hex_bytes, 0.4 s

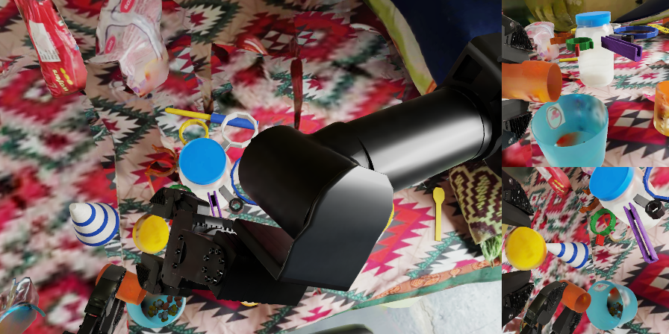R -133 596 128, -56 77 30, -19 23 -95, 51. L -210 739 80, 20 50 85, -18 87 -47, 39. Camera 865, 0 94 35, 100 0 0

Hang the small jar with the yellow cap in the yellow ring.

7F87F28018177F07F2E3D7BE7FC81D7D597E539FFF
